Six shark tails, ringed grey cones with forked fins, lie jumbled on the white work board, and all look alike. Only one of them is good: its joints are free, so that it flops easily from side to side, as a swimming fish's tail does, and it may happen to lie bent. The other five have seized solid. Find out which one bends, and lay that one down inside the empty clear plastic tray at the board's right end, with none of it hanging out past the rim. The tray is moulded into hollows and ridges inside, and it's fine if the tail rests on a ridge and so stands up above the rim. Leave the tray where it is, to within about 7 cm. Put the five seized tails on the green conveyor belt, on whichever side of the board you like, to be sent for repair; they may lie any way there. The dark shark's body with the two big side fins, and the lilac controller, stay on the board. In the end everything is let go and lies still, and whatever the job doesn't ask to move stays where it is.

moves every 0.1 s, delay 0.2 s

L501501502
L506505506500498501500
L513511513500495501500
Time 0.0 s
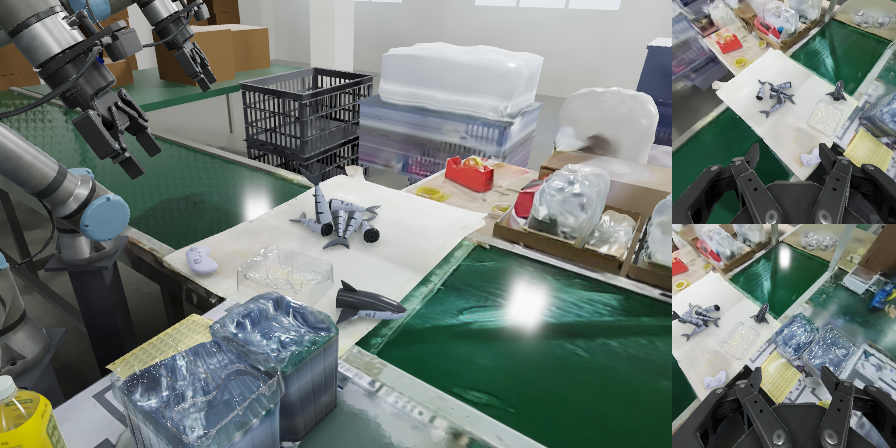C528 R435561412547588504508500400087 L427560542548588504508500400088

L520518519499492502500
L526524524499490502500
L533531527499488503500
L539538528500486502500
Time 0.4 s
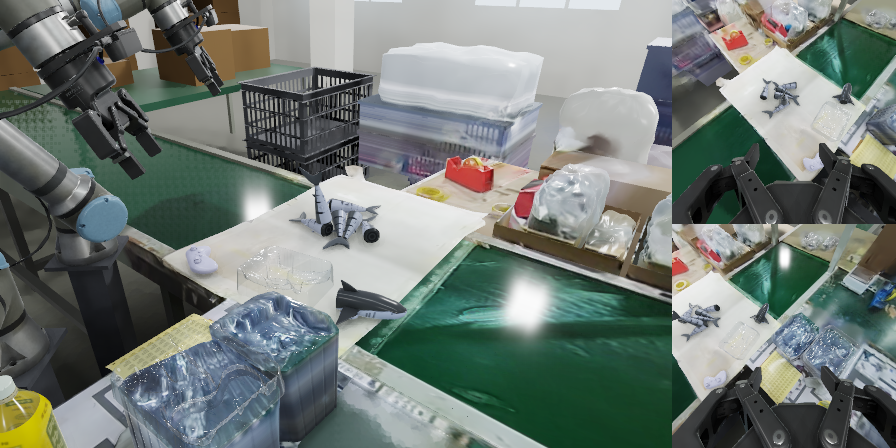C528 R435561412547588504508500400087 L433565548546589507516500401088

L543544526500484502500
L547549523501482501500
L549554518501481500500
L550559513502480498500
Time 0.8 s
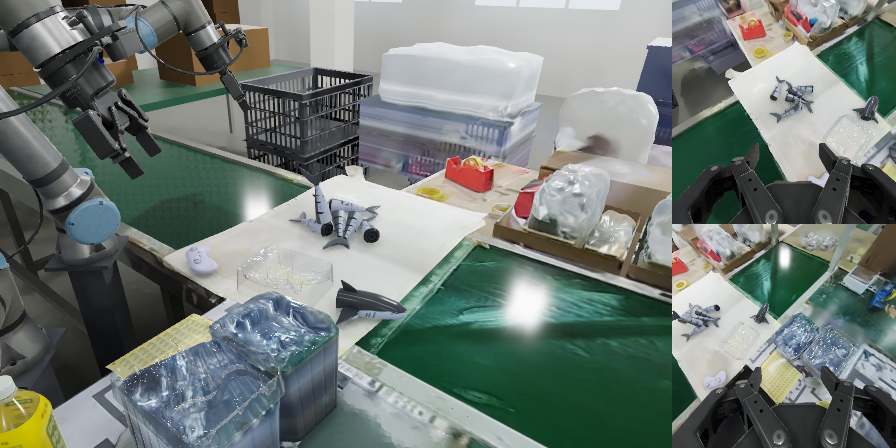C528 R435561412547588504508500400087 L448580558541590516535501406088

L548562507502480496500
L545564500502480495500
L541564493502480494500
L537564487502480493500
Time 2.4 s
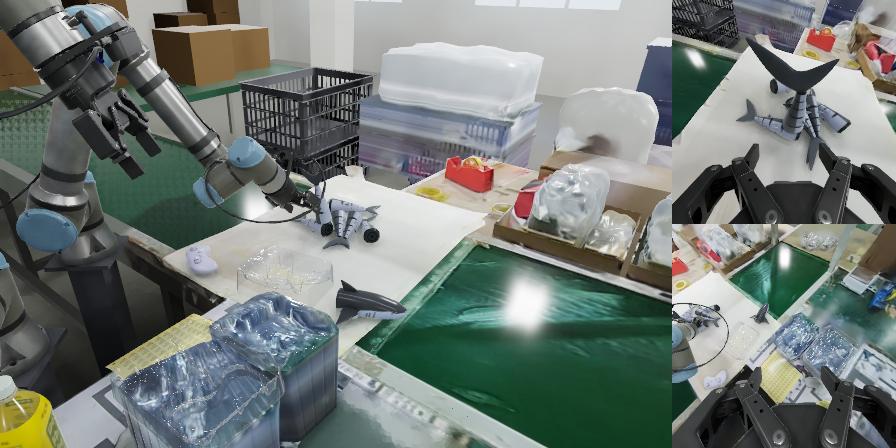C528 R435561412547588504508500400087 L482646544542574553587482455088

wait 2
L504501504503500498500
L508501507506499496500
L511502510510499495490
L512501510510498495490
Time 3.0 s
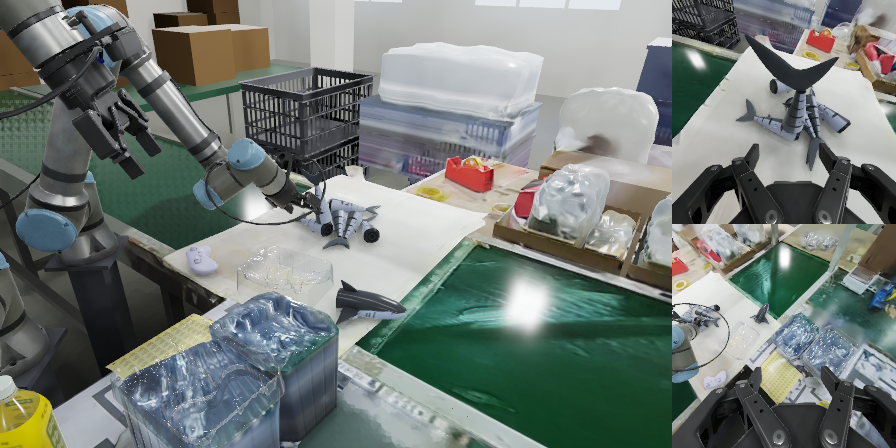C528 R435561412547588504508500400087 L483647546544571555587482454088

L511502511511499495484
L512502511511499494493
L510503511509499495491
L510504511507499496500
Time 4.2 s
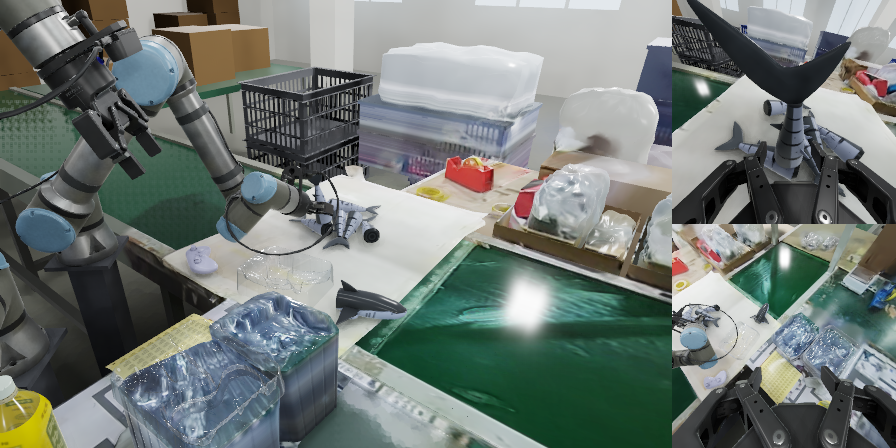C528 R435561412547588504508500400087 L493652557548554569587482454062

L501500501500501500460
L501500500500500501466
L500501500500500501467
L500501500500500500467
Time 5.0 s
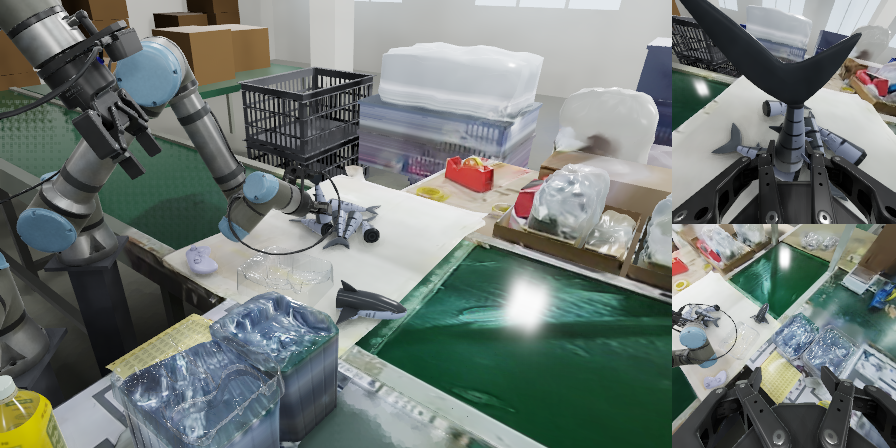C528 R435561412547588504508500400087 L493649558548554569587482453044

L496482502483502512490
L496481502483501512490
L496481503483502512490
L496481503483502512490
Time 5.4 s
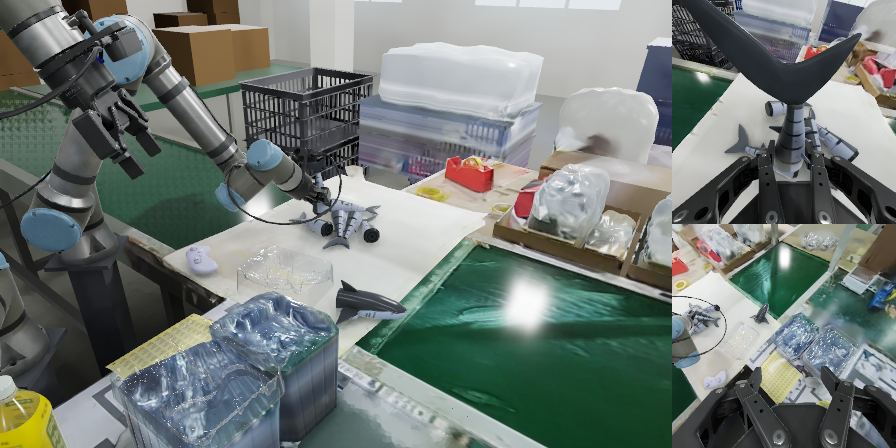C528 R435561412547588504508500400087 L492643558541572557588486454044

L496481502483502513490
L496481502483502513490
L496480502483502513490
L496480502483502512490
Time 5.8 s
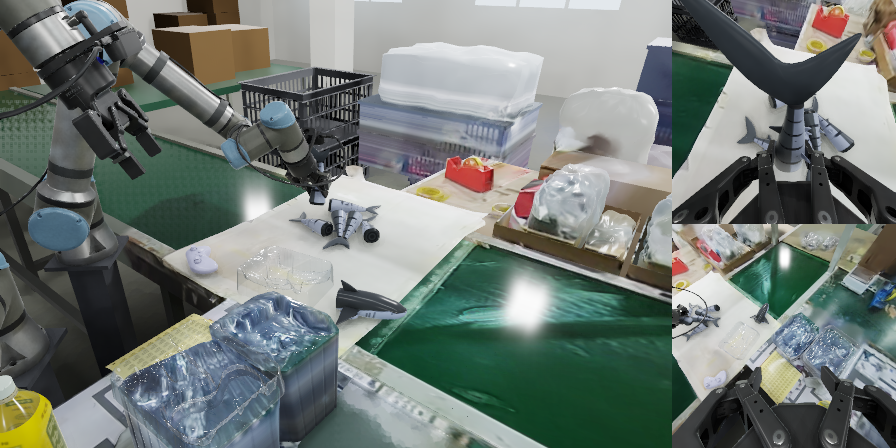C528 R435561412547588504508500400087 L490637559528588538589491455044

L496480502483502512490
L496480502483502512490
L496481502483502513490
L496482502483502513490
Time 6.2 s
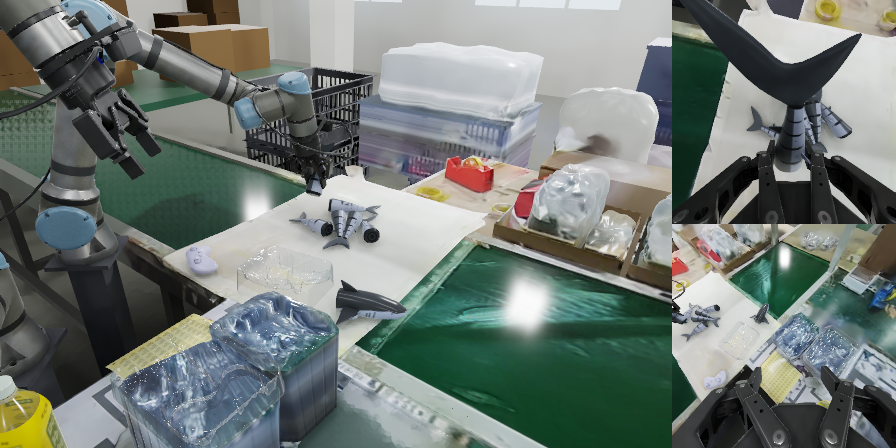C528 R435561412547588504508500400087 L488630559514598517589495454044

L496484502484502512490
L496485502486501510490
L498491501492501506490
L499497501497500502490
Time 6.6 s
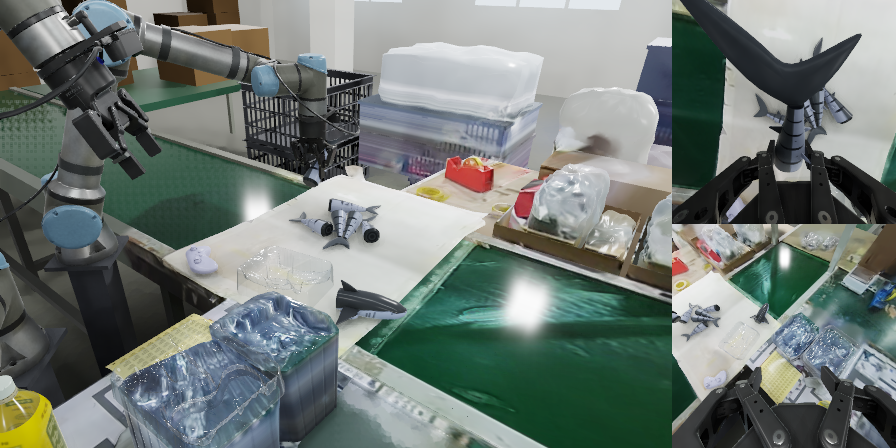C528 R435561412547588504508500400087 L487624560499600497588500453044

hold
hold
hold
hold
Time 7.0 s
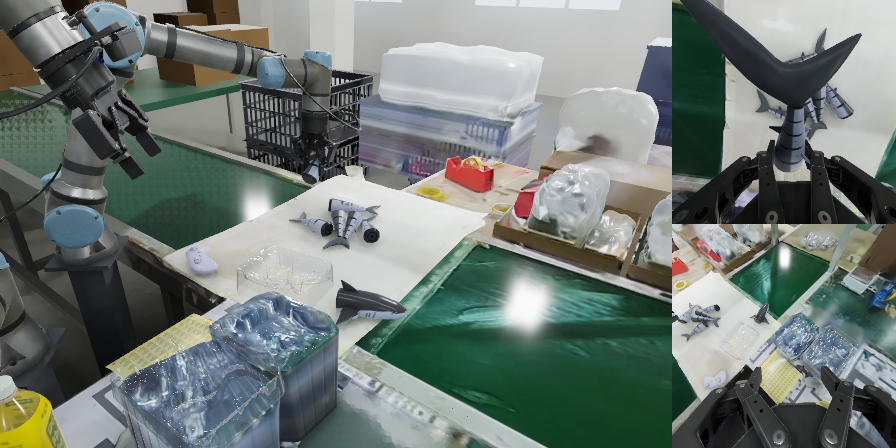C528 R435561412547588504508500400087 L486623560497600494588500453044

L495506510499500502490
L478523534495500508490
L454546565489500515490
L428563586482499520490
L409568591476499520490
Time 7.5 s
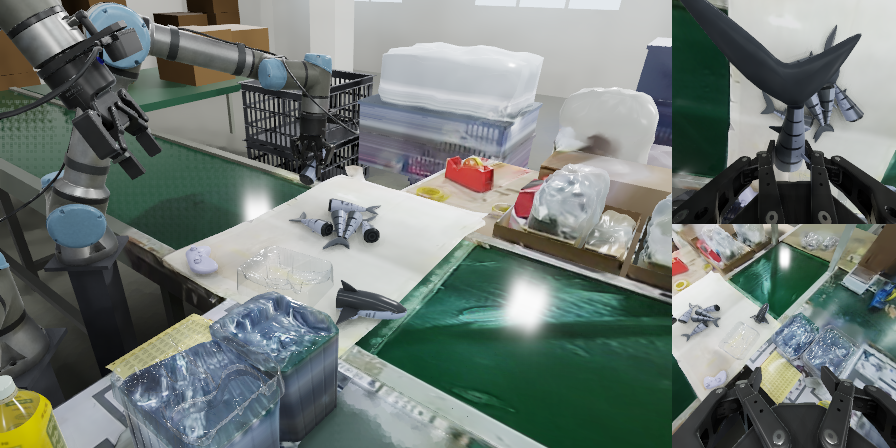C528 R435561412547588504508500400087 L479630571488599488588505453044

L399564582472498518490
L401555567471498513490
L416542547474497508490
L444525527482498504490
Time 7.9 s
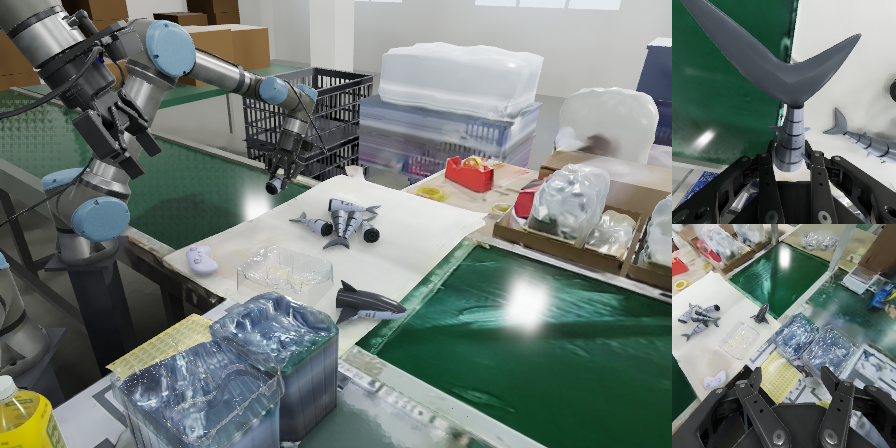C528 R435561412547588504508500400087 L444654601467584457587510452044

L475511511492499502490
L494503503
hold
hold
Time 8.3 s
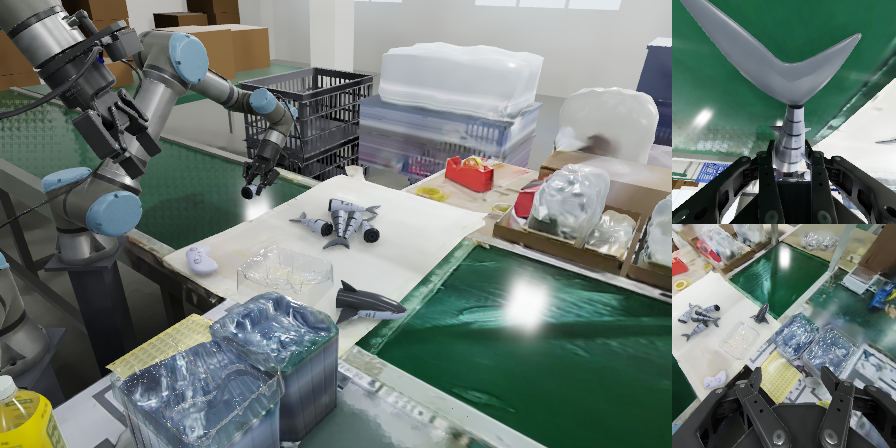C528 R435561412547588504508500400087 L430660608465575444588505452044

hold
L500505500
L501510500
L500514500
L500515499
L500513499
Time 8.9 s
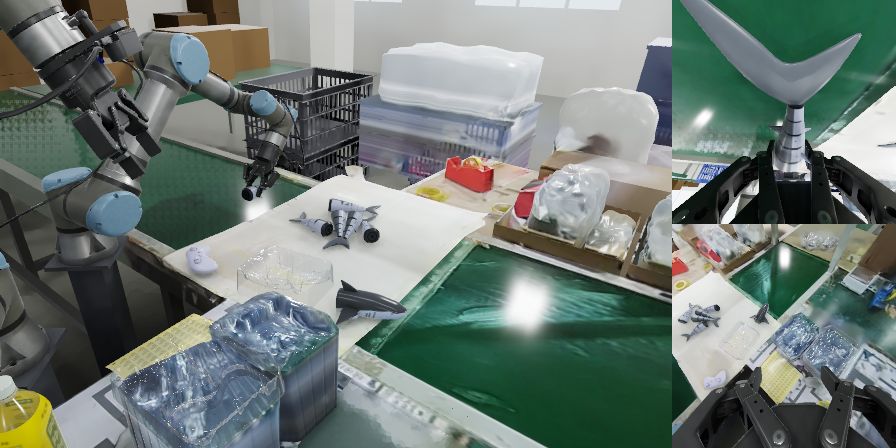C528 R435561412547588504508500400087 L431663608465575444588506452044

L500511499
L499507499500500500524
L499504499500500500524
L499501499500500500524
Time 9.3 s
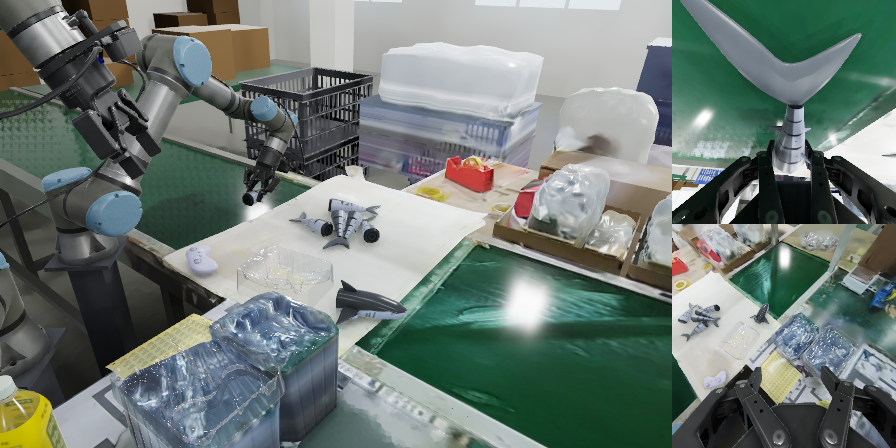C528 R435561412547588504508500400087 L431667608465575444588506452044

L500500499500500500518
L501490501500500500505
L503480504
L509467503501503498500
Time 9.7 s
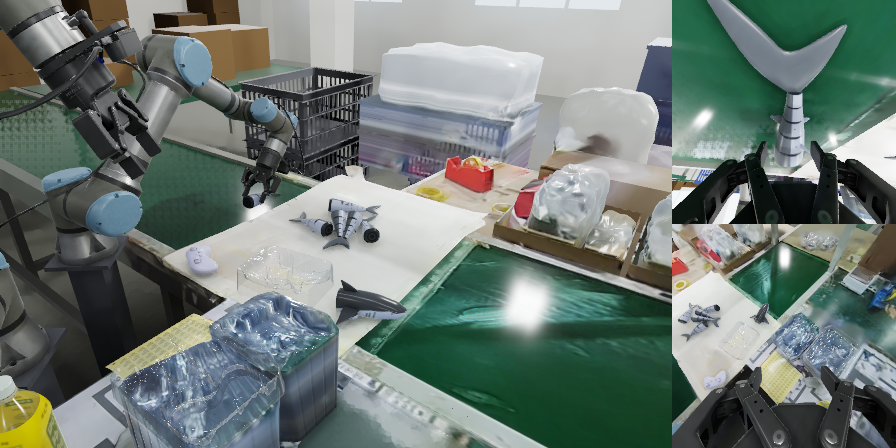C528 R435561412547588504508500400087 L430667608465575444588506452067

L514462500502506496500
L518462494503510493500
L520465491504512492500
L513479492503508494500
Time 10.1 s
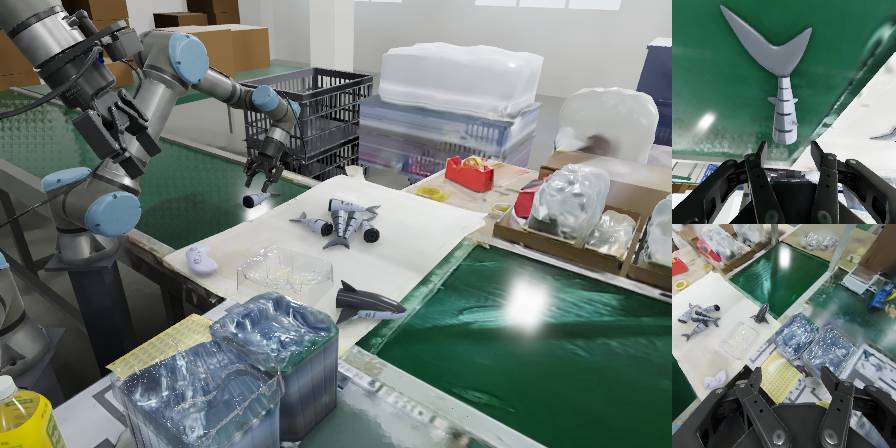C528 R435561412547588504508500400087 L435654608465578448585503447067

L506491496501504498500
hold
hold
hold
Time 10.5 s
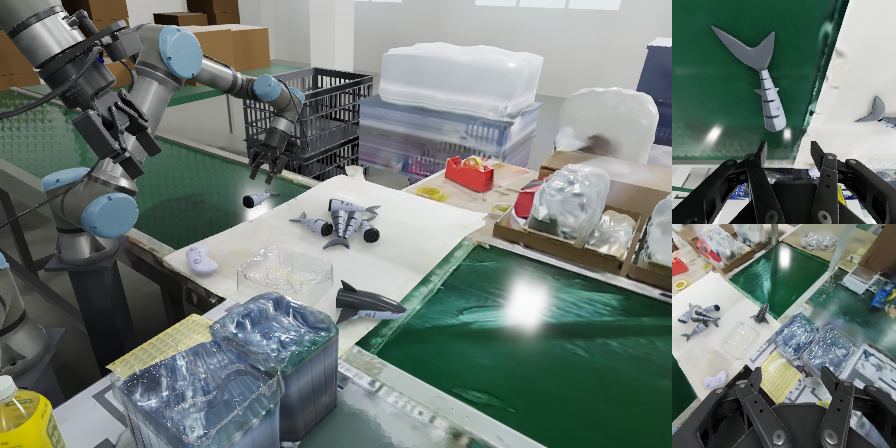C528 R435561412547588504508500400087 L438649606465580452581500441067

hold
L507502500501502497500
L525507500504510492500
L551513498508520485500
L576515494511530479500
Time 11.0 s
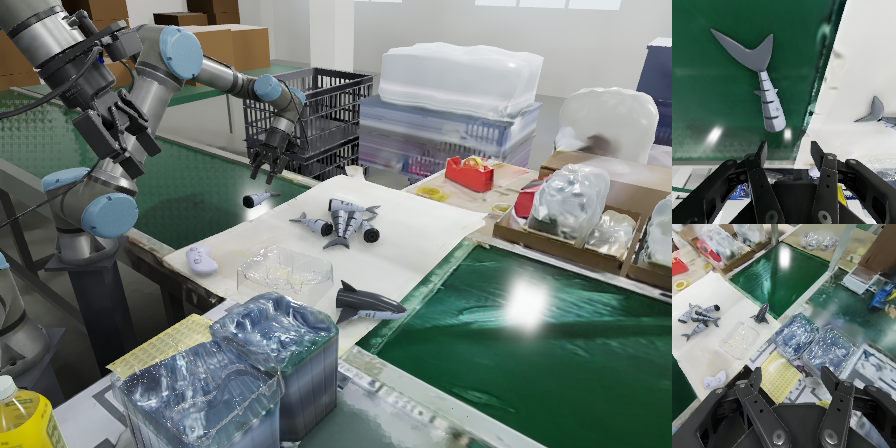C528 R435561412547588504508500400087 L441650606466582455579498438067

L594514489512537474500
L603509480513541473500
L604503472514541474500
L595497467513537478500
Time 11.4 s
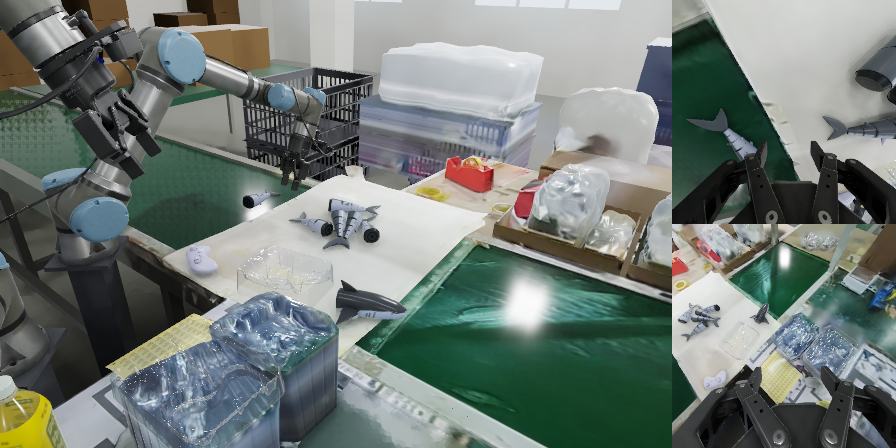C528 R435561412547588504508500400087 L472655603479596481543491410067

L576494469511530483500
L549494477507520489500
L521497489503509495500
L504500497
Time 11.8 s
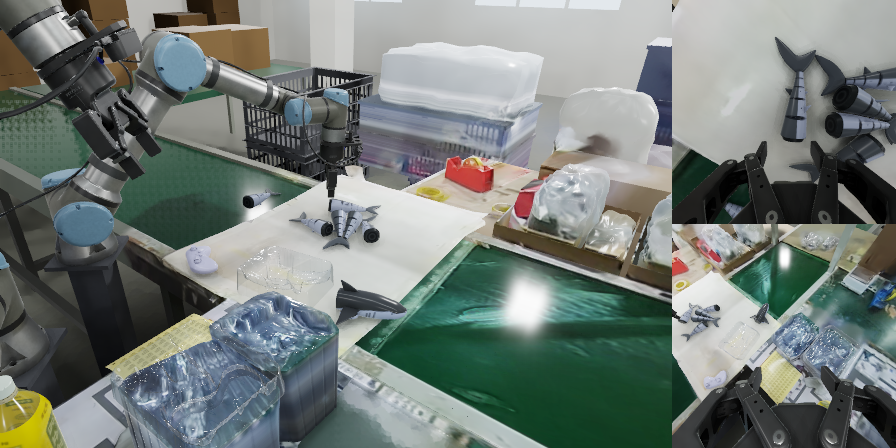C528 R435561412547588504508500400087 L502653591499600499502499400067

L500501500
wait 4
L500506500
L500511501
L500515501
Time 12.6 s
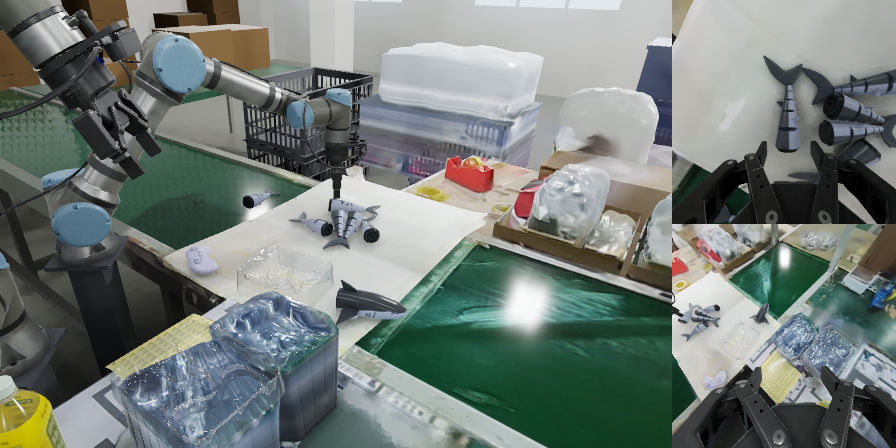C528 R435561412547588504508500400087 L503654591500600500500500400067

L500516500
L500516500
L500516500
L500516499
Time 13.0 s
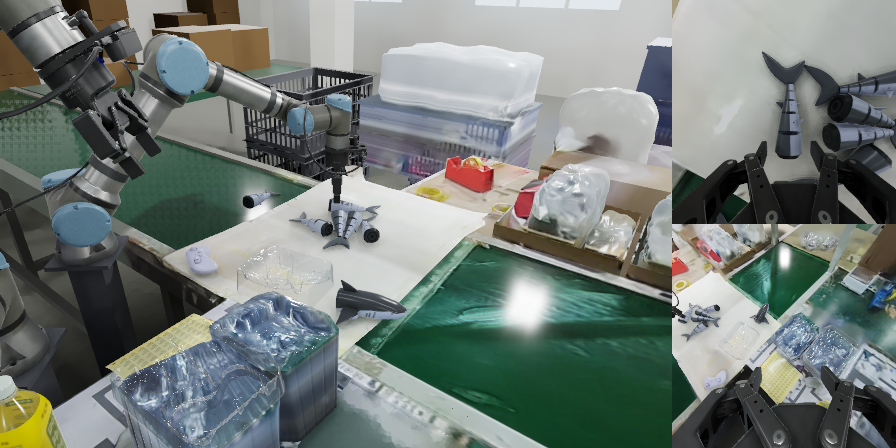C528 R435561412547588504508500400087 L503659591500600500500500400067

L500516499
L500514499500501500492
L500512499500501500492
L499508499500500500460
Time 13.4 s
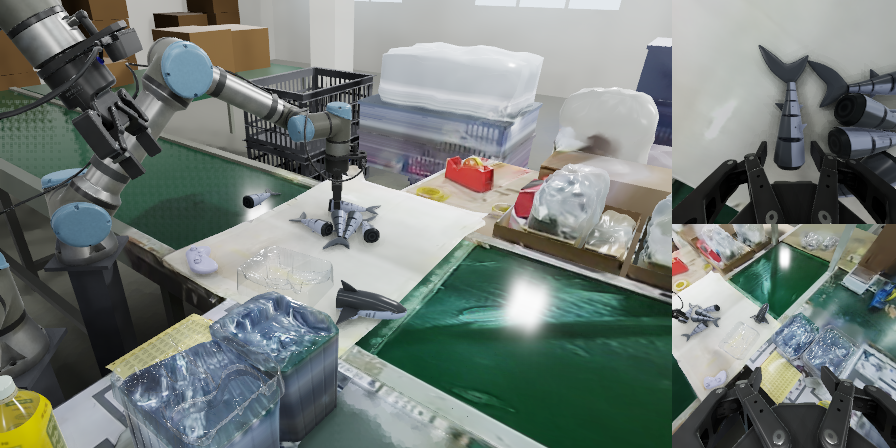C528 R435561412547588504508500400087 L503664591500600500500500400067

L499505499500500500460
L500502499500500500460
L500501500500500500465
L500493500500500500465
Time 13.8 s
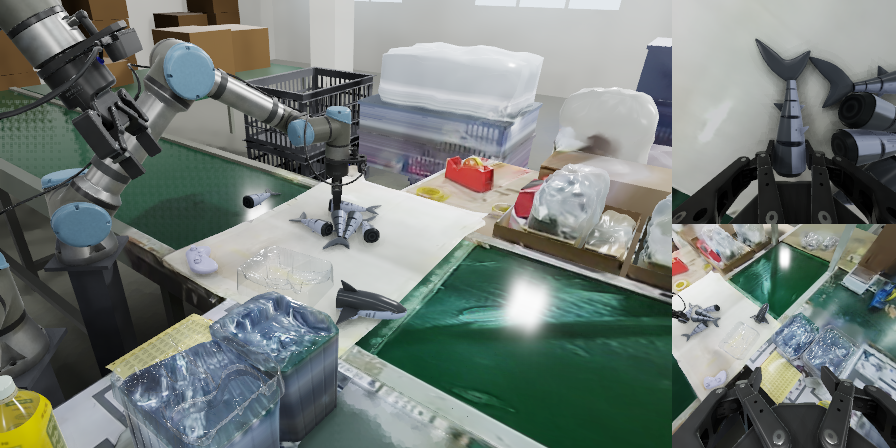C528 R435561412547588504508500400087 L503666591500600500500500400046

L500484500500500500465
L500468500
L501456500
L501448500
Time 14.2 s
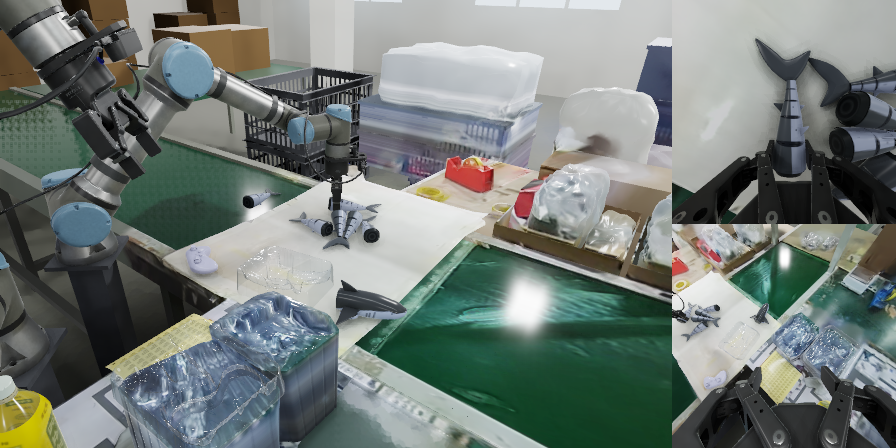C528 R435561412547588504508500400087 L503662591500600500500500400046

L501445500
L501444500
L500443500
L500449500
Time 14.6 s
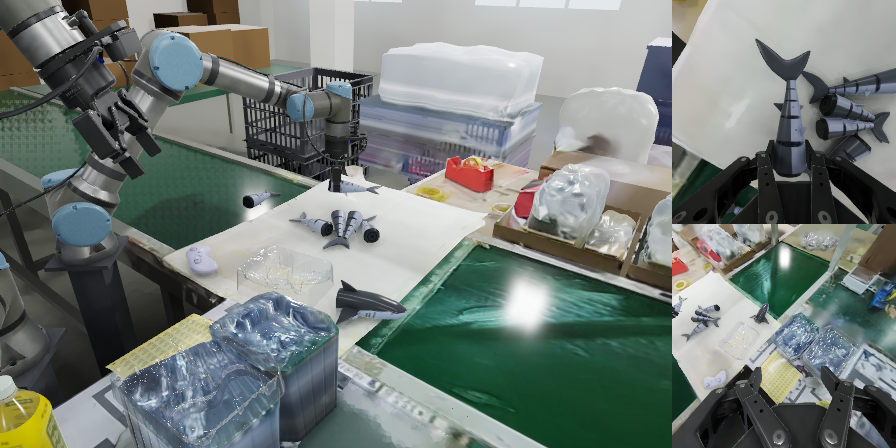C528 R435561412547588504508500400087 L503643591500600500500500400046

L500455500
L501474500
L501488500
L500498500
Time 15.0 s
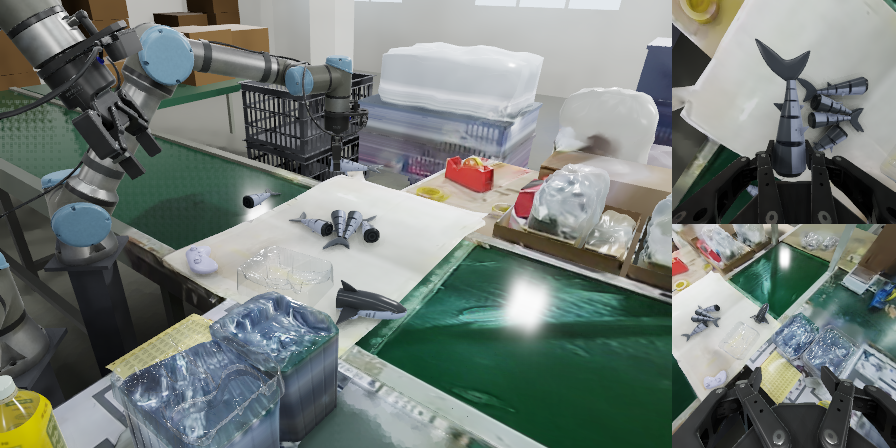C528 R435561412547588504508500400087 L503627591500600500500500400046

L500498500
L500498500
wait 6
L495503505500497500490
L482510520500491500490
L461520540500481500490
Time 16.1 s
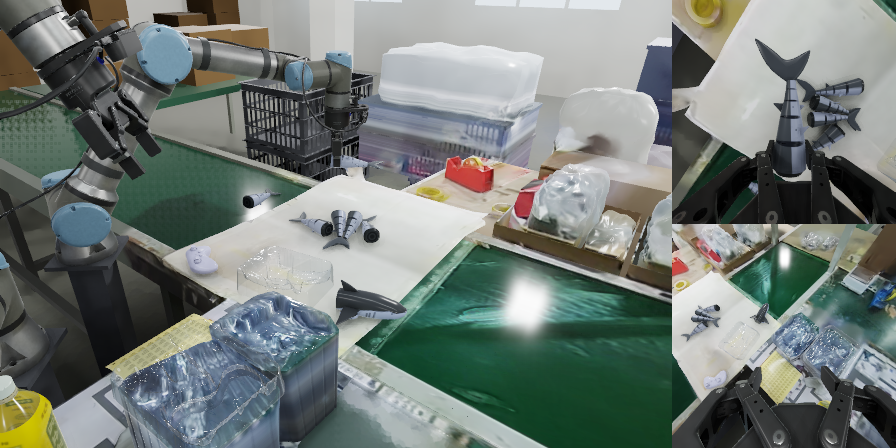C528 R435561412547588504508500400087 L503627591500600500500500400046

L439529557500473499490
L419536564501465499490
L404540564501461499490
L392544557501457499490
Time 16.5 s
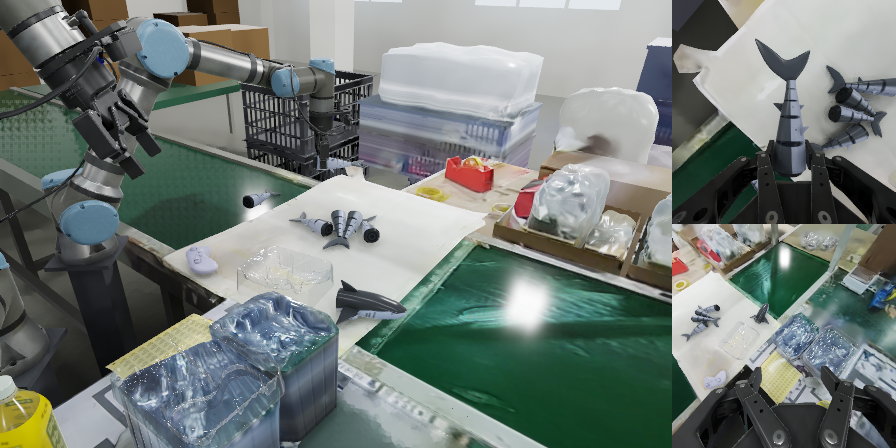C528 R435561412547588504508500400087 L483637609501600500530500405046

L387543545501457499490
L389540530501458499490
L397535517500462499490
L412529507500467499490
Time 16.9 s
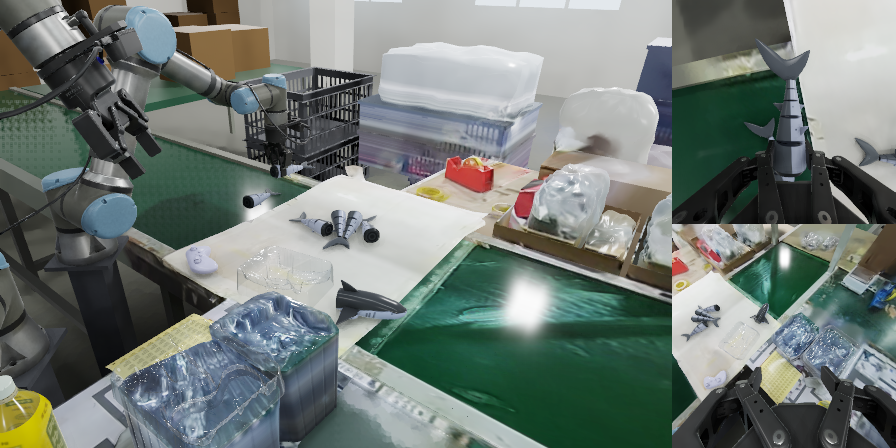C528 R435561412547588504508500400087 L443652627502600502575500434046

L433522500500475499490
L459514498501484500490
L482506499501493500490
L496502500
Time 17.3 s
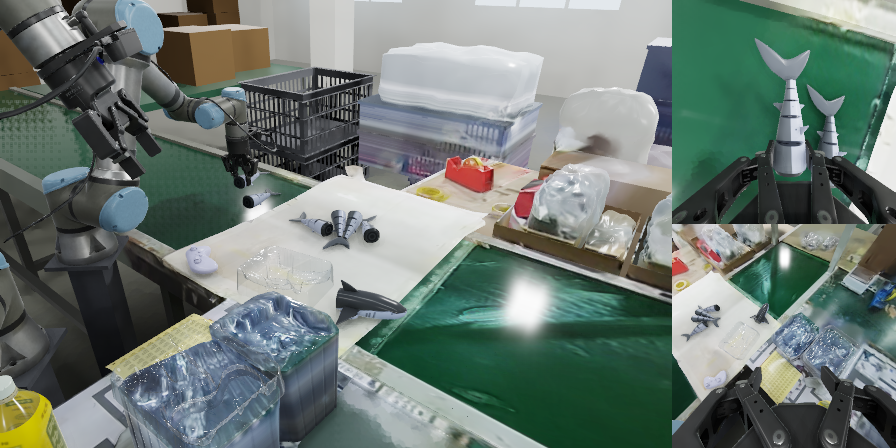C528 R435561412547588504508500400087 L417661628502600503593500464046

hold
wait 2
L499506500
L499511500
L499515500
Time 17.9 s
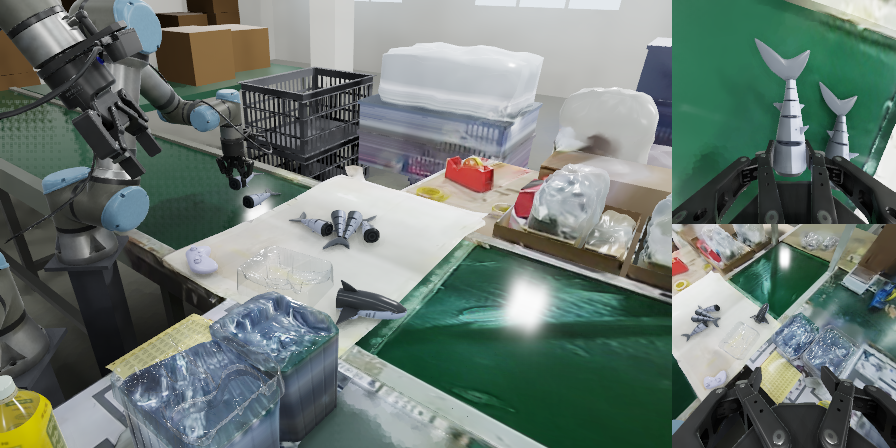C528 R435561412547588504508500400087 L416662628502600504594500465046

L500515500
L500513499
L500512499
L500507499499500500522
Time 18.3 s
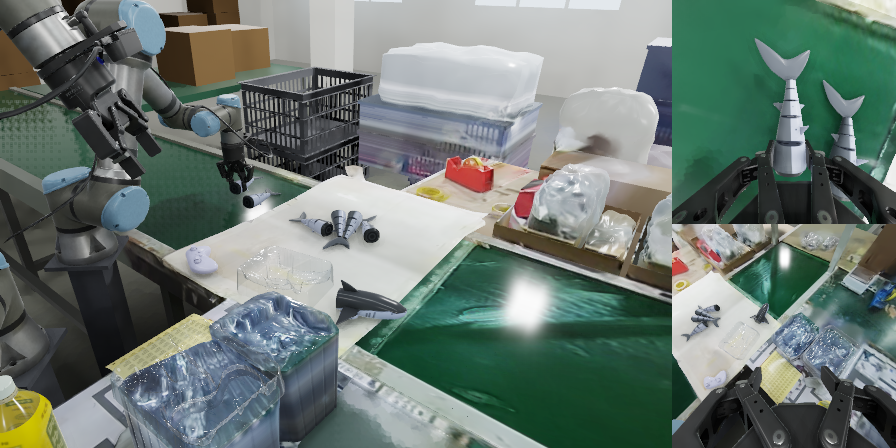C528 R435561412547588504508500400087 L416667628502600504594500465046

L500505500499500500522
L500501500499500500522
L500501501500500500516
L500491500
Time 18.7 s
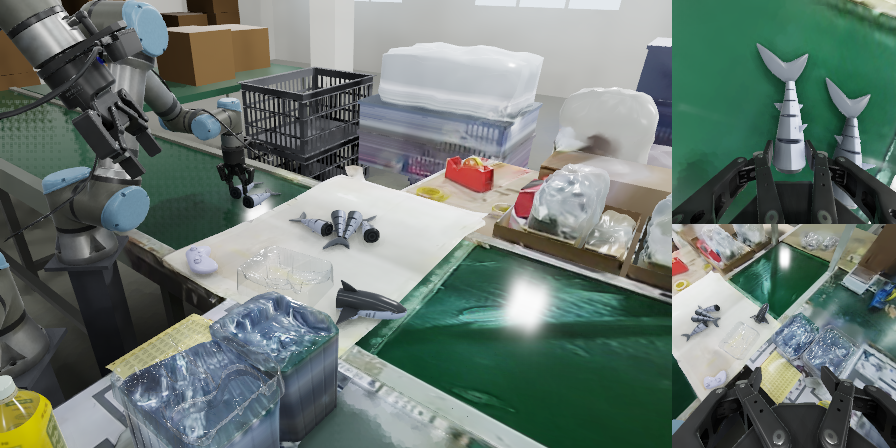C528 R435561412547588504508500400087 L416668628502600503594500465066

L500483500
L504468497500497500500
L508461495500495500500
L516460489499491500500
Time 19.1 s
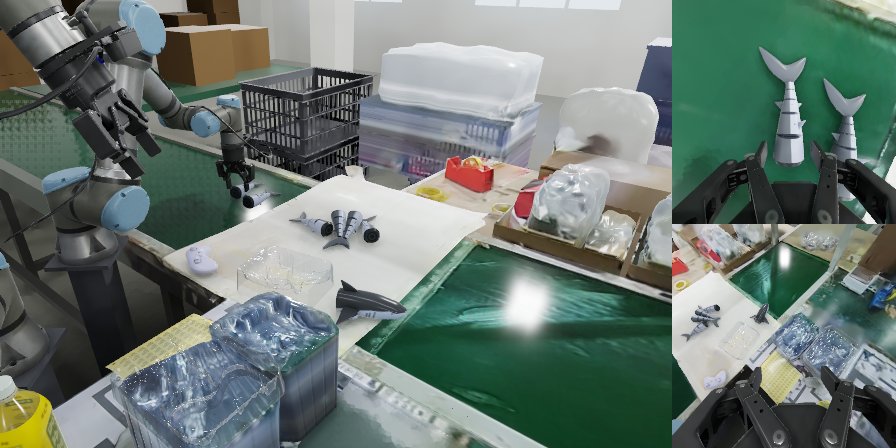C528 R435561412547588504508500400087 L416663628502600503594500466067

L520466486499488500500
L515480490499491500500
L506491496500496500500
hold
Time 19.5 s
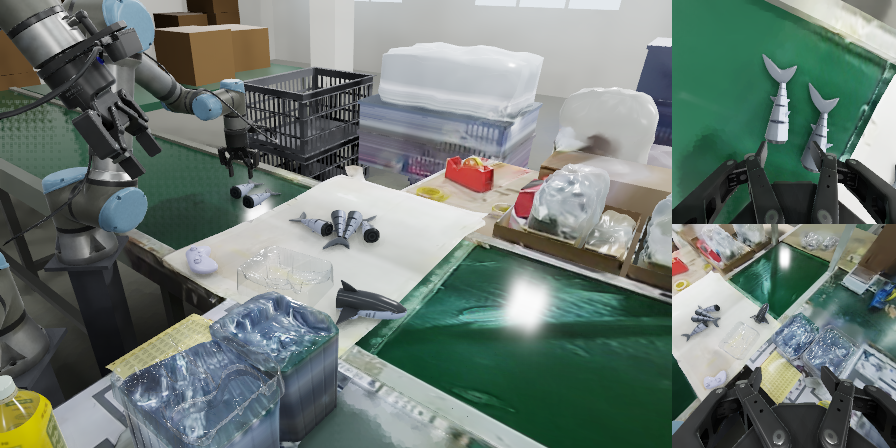C528 R435561412547588504508500400087 L422651624501600503598500479067

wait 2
L504499500
L516498499
L534498497500498500500
L553498492499496500500
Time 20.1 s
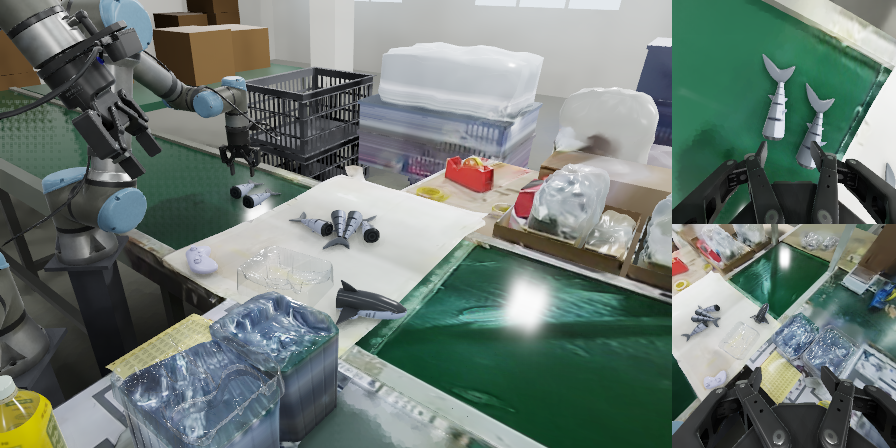C528 R435561412547588504508500400087 L423650624501600503598499478067

L569498486499494500500
L583498478499494500500
L593500468499493500500
L600501456499493500500
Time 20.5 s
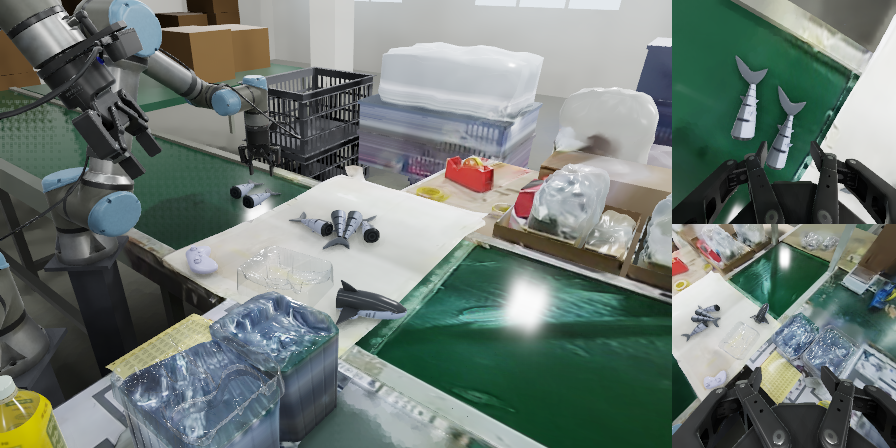C528 R435561412547588504508500400087 L446649619501600502599499485067

L603502443499492500500
L602503432499492500500
L599505422499492500500
L591507414499492501500
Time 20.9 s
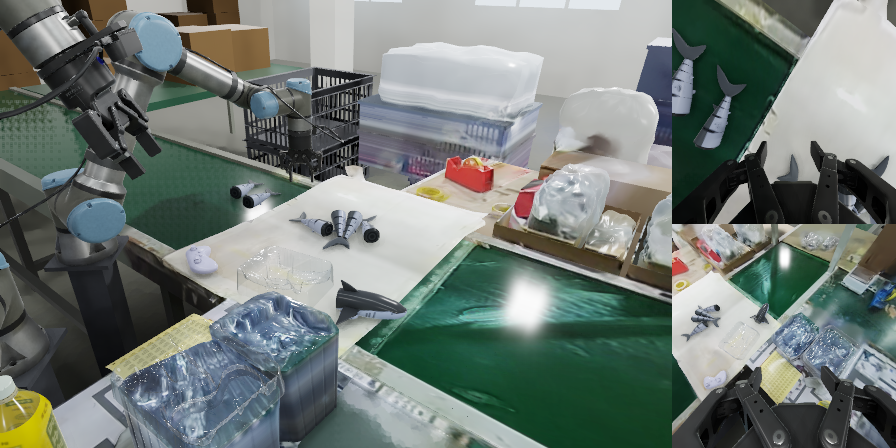C528 R435561412547588504508500400087 L483649600501600501600499494067

L581508410499493501500
L569508411499493501500
L557508416499494500500
L543508427499495501500
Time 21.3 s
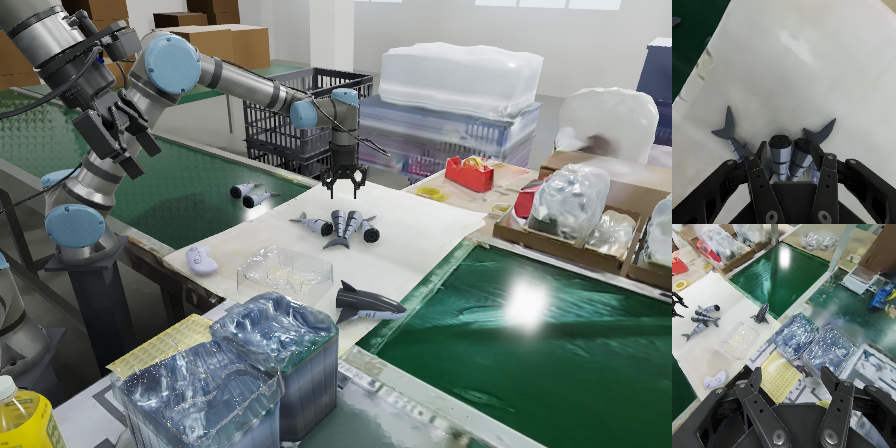C528 R435561412547588504508500400087 L515651568501600501600499504067

L530506443500497501500
L517504465
L507503484
L501502496
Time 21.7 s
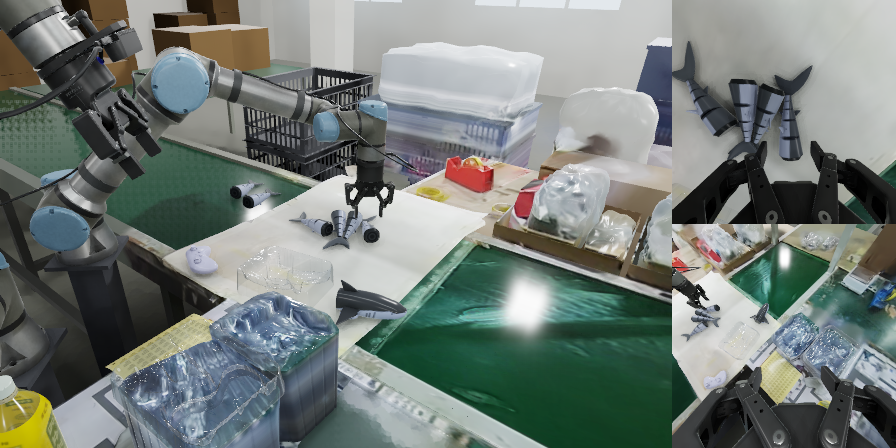C528 R435561412547588504508500400087 L527653546500600500600500508067

hold
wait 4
L499507499
L499512499500499500500
L500516499
